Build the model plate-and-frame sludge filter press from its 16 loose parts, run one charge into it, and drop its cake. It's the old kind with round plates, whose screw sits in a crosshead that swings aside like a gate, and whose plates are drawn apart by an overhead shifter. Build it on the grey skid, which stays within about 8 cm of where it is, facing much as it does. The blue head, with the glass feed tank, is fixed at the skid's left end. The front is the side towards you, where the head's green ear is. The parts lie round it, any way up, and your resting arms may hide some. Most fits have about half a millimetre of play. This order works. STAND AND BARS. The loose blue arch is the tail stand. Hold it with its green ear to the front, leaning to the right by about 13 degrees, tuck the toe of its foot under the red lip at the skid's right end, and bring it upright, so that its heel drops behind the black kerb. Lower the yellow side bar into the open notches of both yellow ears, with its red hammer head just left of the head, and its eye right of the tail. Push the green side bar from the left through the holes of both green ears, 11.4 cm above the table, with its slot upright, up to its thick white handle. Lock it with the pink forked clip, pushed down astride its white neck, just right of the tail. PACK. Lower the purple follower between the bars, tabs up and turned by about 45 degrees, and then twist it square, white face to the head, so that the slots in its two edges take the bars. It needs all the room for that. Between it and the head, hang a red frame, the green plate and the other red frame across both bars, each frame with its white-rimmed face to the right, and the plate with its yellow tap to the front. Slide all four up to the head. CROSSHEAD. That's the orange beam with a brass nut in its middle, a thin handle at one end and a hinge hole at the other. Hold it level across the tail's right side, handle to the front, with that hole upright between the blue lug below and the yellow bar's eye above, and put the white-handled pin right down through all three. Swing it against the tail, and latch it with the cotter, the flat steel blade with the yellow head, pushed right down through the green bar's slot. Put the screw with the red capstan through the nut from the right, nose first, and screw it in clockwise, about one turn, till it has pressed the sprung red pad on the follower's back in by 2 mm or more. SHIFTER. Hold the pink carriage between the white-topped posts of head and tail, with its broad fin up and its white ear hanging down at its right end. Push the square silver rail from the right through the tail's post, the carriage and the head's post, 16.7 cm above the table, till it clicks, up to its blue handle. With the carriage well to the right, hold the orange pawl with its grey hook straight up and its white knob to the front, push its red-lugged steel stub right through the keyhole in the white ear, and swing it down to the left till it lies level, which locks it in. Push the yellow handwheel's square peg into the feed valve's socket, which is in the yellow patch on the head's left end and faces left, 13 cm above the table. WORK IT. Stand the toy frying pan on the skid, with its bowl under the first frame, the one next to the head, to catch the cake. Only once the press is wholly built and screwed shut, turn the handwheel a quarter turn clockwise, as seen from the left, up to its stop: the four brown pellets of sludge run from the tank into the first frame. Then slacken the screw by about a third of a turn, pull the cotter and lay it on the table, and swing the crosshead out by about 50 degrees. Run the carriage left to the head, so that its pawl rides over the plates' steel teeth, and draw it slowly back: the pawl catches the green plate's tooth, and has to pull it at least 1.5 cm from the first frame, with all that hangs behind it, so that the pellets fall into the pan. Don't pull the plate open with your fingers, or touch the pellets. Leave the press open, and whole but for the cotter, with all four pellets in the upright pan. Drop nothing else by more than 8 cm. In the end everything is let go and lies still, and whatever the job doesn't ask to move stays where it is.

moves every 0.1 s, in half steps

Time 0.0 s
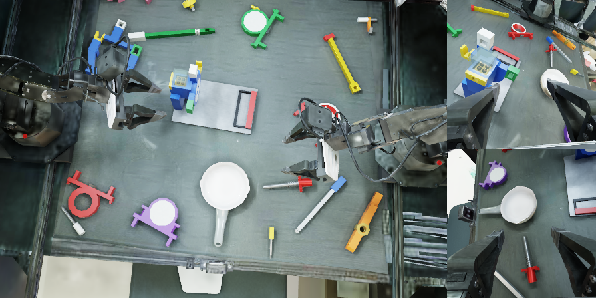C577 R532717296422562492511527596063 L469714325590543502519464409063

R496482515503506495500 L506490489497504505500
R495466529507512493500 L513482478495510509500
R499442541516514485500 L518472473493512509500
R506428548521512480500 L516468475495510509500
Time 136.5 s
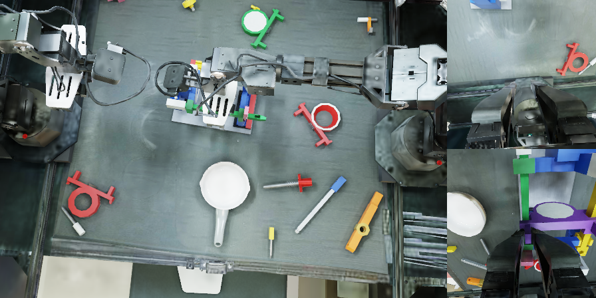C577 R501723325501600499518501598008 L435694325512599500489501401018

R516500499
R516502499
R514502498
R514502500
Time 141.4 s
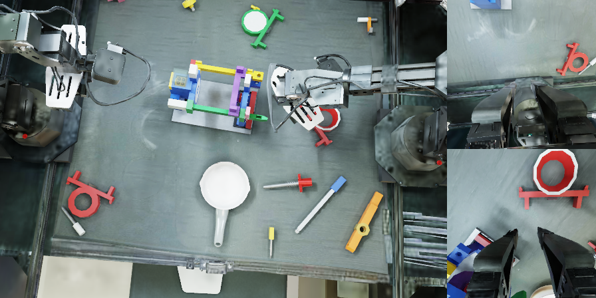C577 R544739329518597514555501416025 L435694325511599500489501401018

R520542509501502494500
R517526507501502492500
R517516505501502492500
R517514503501502492500
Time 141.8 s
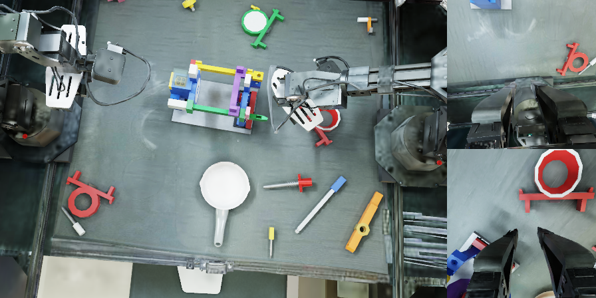C577 R544742330518597514555501416025 L435694325511599500489501401018

R515514506501502494500
R515514504501502494500
R513510504
R509506503
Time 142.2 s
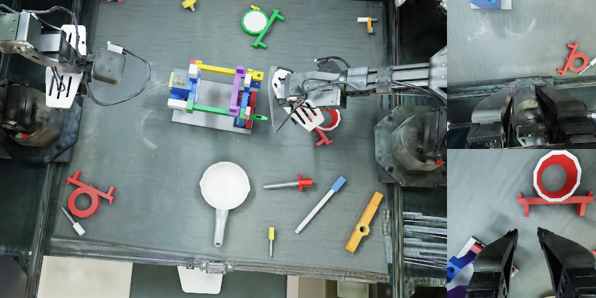C577 R546743330521597514554500416025 L435694325511599500489501401018

R504502501
hold
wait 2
R504514501
R507530505
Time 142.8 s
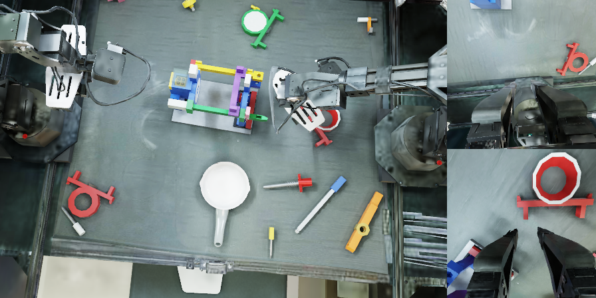C577 R547745331522597514554500416025 L435694325511599500489501401018

R509540507
R509540507500500498500
R507534505
R505522503
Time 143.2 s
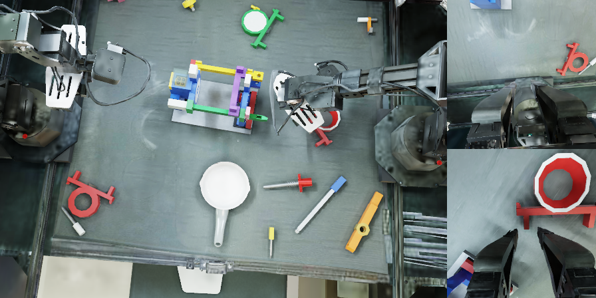C577 R548751332523596514554499416025 L435694325511599500489501401018

R503518504
R503516504
R502518502
R504518501
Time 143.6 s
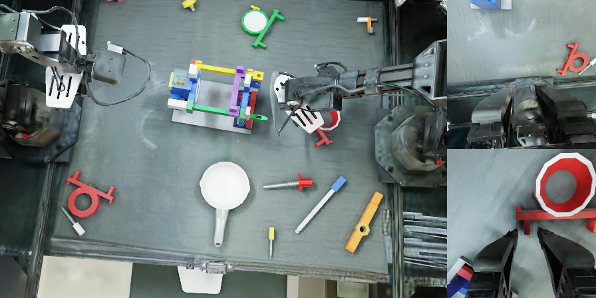C577 R549754332523596514554499416025 L435694325511599500489501401018

R502514502
R502514502
R500514502
R502510502
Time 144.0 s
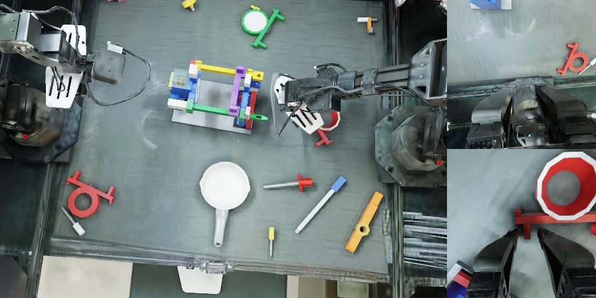C577 R549756332523596514554499416025 L435694325511599500489501401018

hold
hold
hold
hold
R500500500500500500474
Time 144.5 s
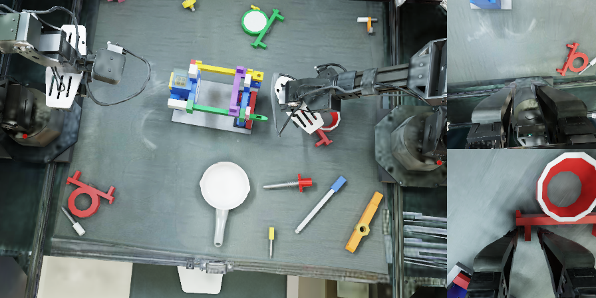C577 R549757332523596514554499416025 L435694325511599500489501401018

R500500500500500500474
R500500500500500500487
R498500500500500500493
R498498500500500502493
R498500498500500500493
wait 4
R500476498 L517486495498500498505
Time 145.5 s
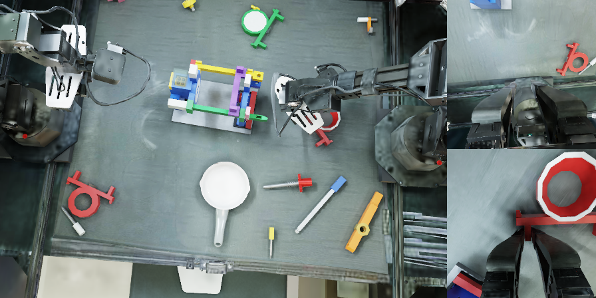C577 R550757332523596514554499416007 L435694325511599500489501401019

R498454498 L533472491495498495505
R496420488 L560452480490496491500
R490394479503500504493 L577438475486492488500
R494368466 L596424468484492486500
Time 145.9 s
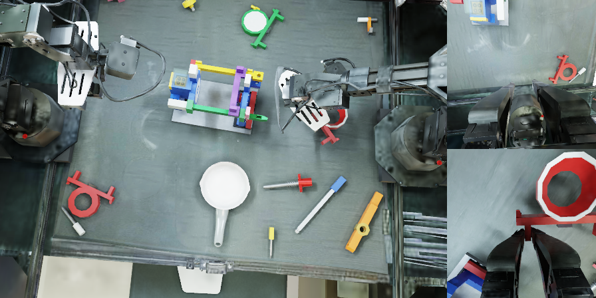C577 R551747332525596514552499415007 L443688322515599496491497400023

R501354457 L610414466481490485500
R501344459499498508493 L617412462479492483500
R498342466498500512493 L621414460477492482500
R469346485497502521493 L623416459477492482500
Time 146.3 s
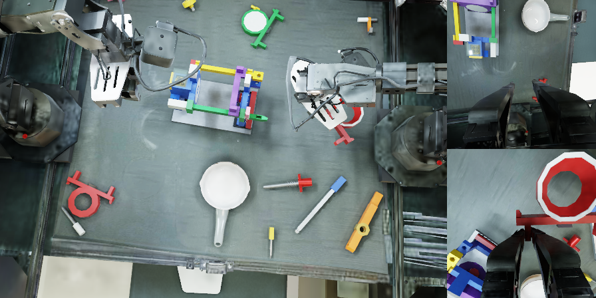C577 R551719325521597513551500414007 L466673315525595483495484401023

R443352501497504529493 L623420459477492482500
R417370528496504535493 L615434461477492484500
R403382549496506539493 L605446462479494483500
R394398572500508538493 L584472466484496486500
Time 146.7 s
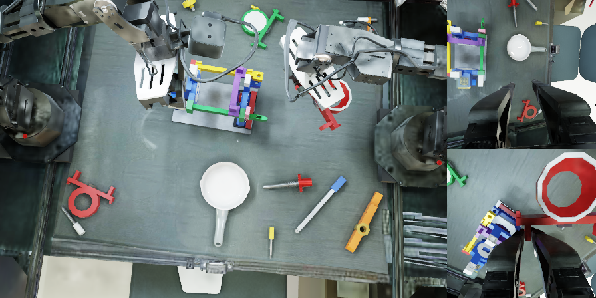C577 R538697330502599511548509412007 L486664308533590473498472404023

R392410583502508538493 L568494469488498488500
R396416594505508540493 L544508474492500491500
R397416602505510544493 L527514477497500492500
R402410605503512552493 L510506484
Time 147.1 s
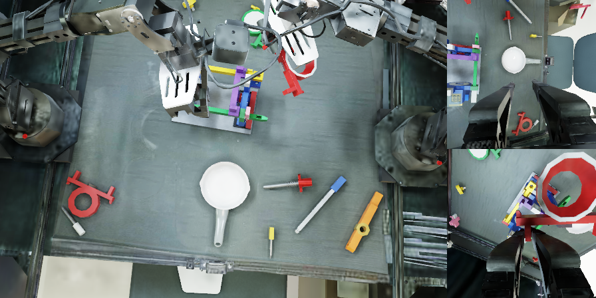C577 R522686343484598512540518410008 L494666305537588470498468405023

R407406602500514559493 L500500490
R424408557482520566493 L497496496
R441414510467522570493 L495494497
R469432444450524567493 L495494495
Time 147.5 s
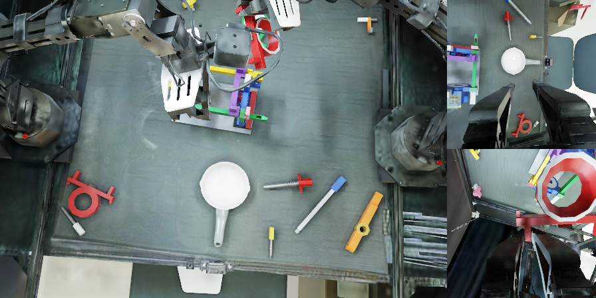C577 R508672354448585505519516403007 L495668304537588470498468405023

R495456397439524559493 L495494497
R504484378433528548493 L495492497
R502502376428530542493 L496492499
R479532396446522531493 L496492499
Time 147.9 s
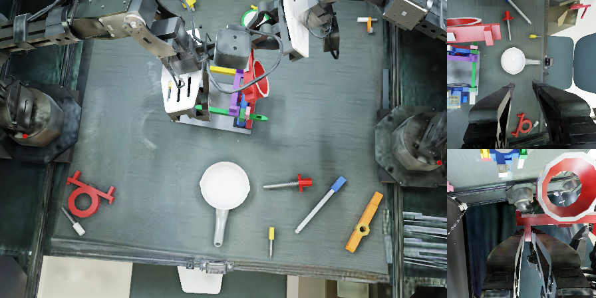C577 R508672335426566486501480402007 L495668304537588470498468405023

R457552414463516520493 L496492499
R449556437480508511493 L498494500
R450552454491504506493 L498496500
R460544468
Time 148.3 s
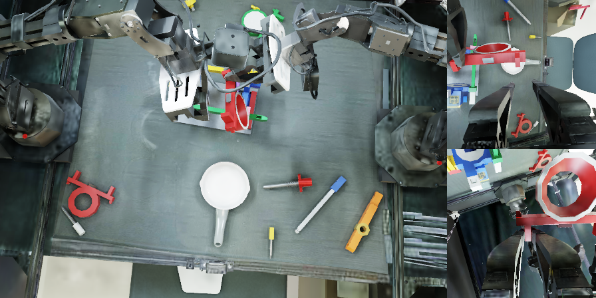C577 R501682326422560483497469405007 L494667304538588470498468405023

R469536475
R481518483
R488506488
R492494491
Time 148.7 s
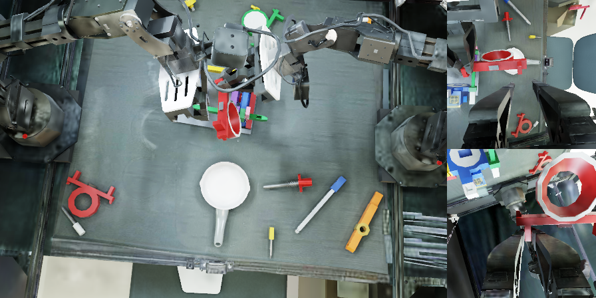C577 R498686324422560483497468405007 L494667304538588470498468405023

R495494493
R495492493
R495494493
R497494494
R497494494
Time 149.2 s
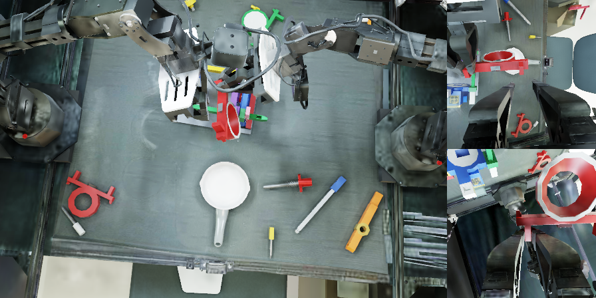C577 R498686323421559482497468405007 L494667304538587470498468405023

R498498498
R498496500
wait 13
L506512497
L511524492
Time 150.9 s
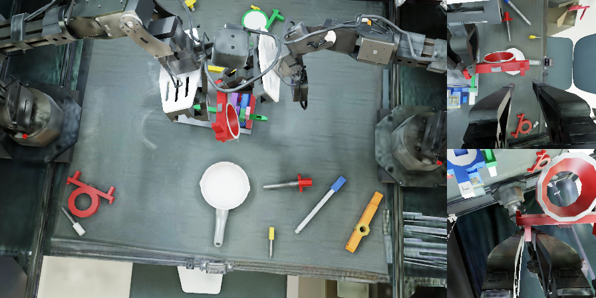C577 R498686323421559482497468405007 L495668303538587470498468405023

L514532488
L514536484
L514532486
L508522489
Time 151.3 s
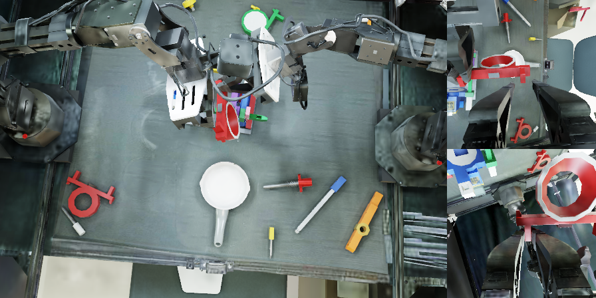C577 R498686323421559482497468405007 L497672302538587469498467406023

L509522490
L509524490
L509526490
L509526490
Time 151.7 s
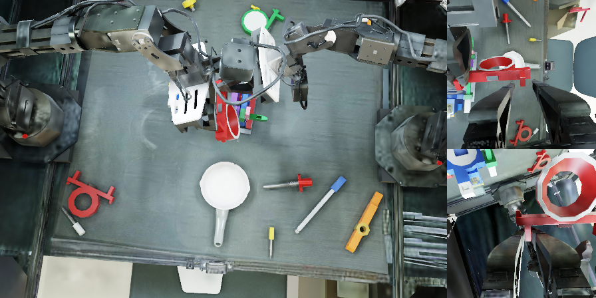C577 R498686323421559482497468405007 L498673301539587469498467406023

L507522491
L509524490
L511526490
L509524492
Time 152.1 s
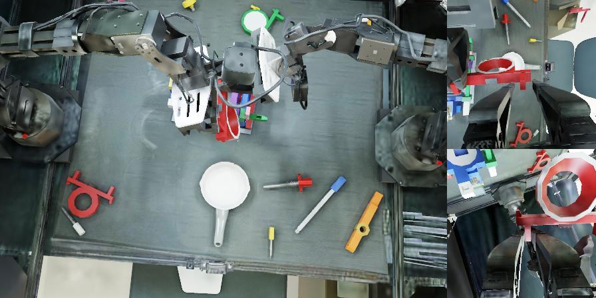C577 R498686323421559482497468405007 L499675300539587469498467406023

L505518493
L503516495
L503514495
L503514495
L503516495
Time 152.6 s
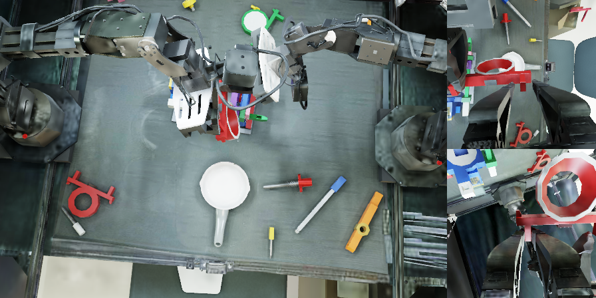C577 R498686323421559482497468405007 L499676300539587469498467406023

L504510497
L502506498
hold
hold
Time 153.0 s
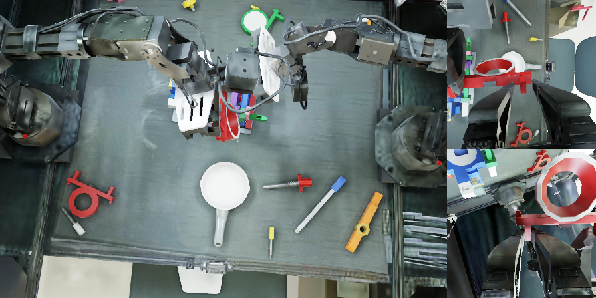C577 R498686323421559482497468405007 L499678300538587469498468405023

hold
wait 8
L500500500500502500477
L500500500500500500477
L500500500500500500490
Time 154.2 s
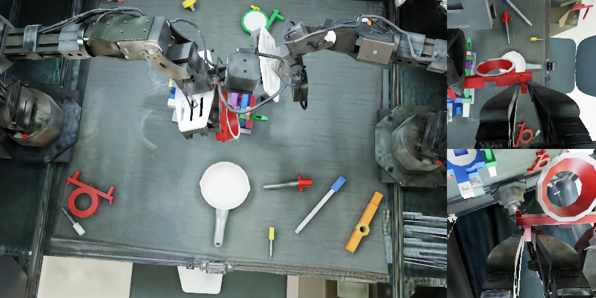C577 R498686323421559482497468405008 L499678300538587470498468405008

L500500500500500502493
L500500500500500502493
L500500500500500500493
hold
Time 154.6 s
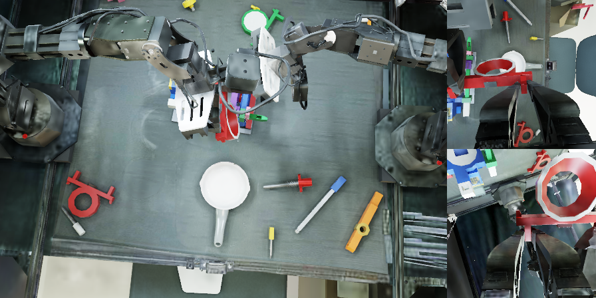C577 R498686323421559482497468405008 L499678300537588470498468405008

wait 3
R502500500500500500514
R502500500502500500511
R502500500500500500508
hold
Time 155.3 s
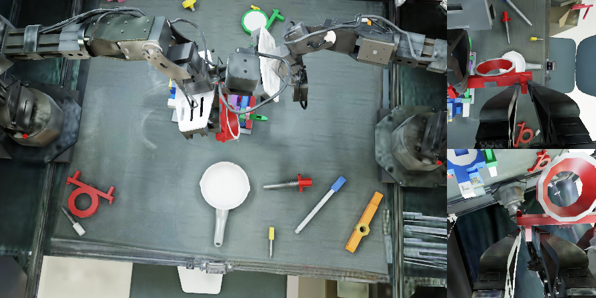C577 R498686323421559482497468405018 L499678300537588469498468405008

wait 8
R519488503
R536474506
R565460514502498498500
R583454521504498497500
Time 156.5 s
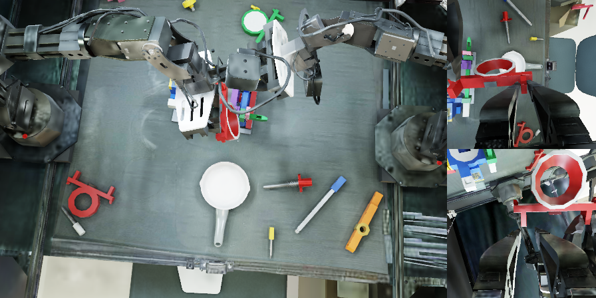C577 R505679324421558482499469405018 L499678300537588469498468405008

R602482503524478488500 L495502521509506507493
R613518485543460477500 L491504542520512513493
R617546475552446469500 L484504578534520525493
R616556477555444467500 L479502605542522532493
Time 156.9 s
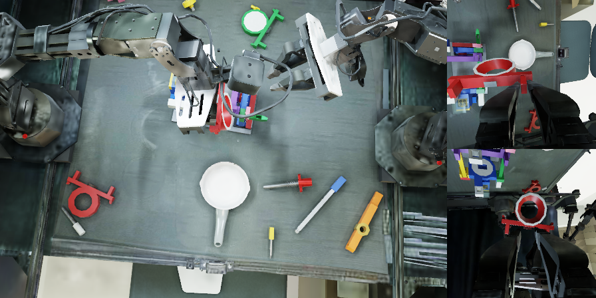C577 R524680321433571481521493402018 L496679306525594478490480402008

R615560487553442465500 L469524629543520541493
R618560491553440463500 L462544636542516548493
R624558500550438459500 L474574600528508534493
R631554505550438457500 L488594561515502520493
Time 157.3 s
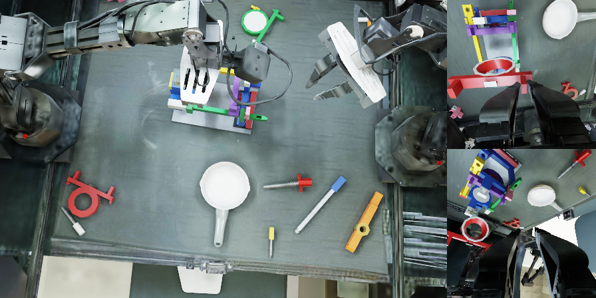C577 R545688320455588487555516418018 L491689324501600497482498402008

R621546510542444459500 L492598528508500509493
R614540514536450460500 L490584516
R596530517528460463500 L488556512
R584526517525464466500 L487538510
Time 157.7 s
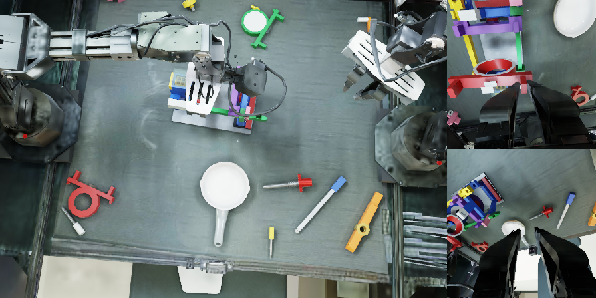C577 R564692322476597498579518442018 L490705325497600499482499402008

R565520514518472473500 L491516510
R551518514514478475500 L495498509
R530516509507488483500 L495490509
R513514504504494489500 L496488511
